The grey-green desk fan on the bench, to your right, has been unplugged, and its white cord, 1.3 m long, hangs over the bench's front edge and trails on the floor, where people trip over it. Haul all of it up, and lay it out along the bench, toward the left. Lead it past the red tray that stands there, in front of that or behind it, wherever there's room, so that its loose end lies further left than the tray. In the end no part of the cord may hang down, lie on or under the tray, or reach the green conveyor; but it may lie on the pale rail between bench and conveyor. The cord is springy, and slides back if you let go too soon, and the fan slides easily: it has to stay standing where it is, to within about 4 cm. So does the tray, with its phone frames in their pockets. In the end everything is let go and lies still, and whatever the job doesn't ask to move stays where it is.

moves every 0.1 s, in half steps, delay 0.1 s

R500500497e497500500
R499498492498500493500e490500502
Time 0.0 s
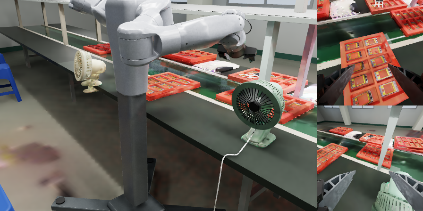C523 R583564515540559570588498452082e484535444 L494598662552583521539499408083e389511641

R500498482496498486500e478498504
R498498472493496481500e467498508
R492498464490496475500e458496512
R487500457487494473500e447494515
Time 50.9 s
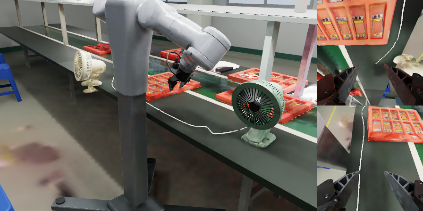C523 R520613562474585546579491561059e539541457 L452597674480590538420508440060e464465625

hold
hold
hold
hold
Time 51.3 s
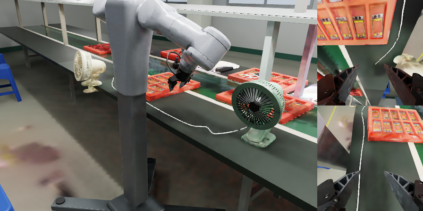C523 R520613562474585546579491561059e539541457 L452597674480590539420508440060e464465624

hold
hold
hold
hold
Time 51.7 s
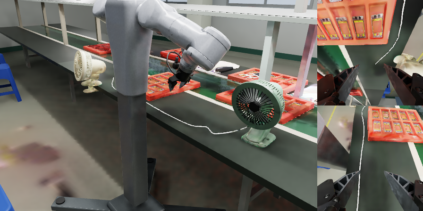C523 R520613562474585546579491561059e539541457 L452597674480590539420508440060e464465624

hold
hold
hold
hold
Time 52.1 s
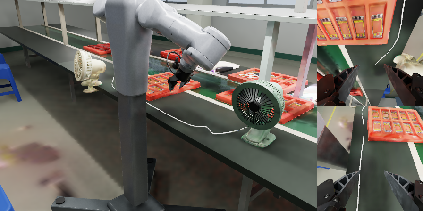C523 R520613562474585546579491561059e539541457 L452597674480590539420508440060e464465624

done
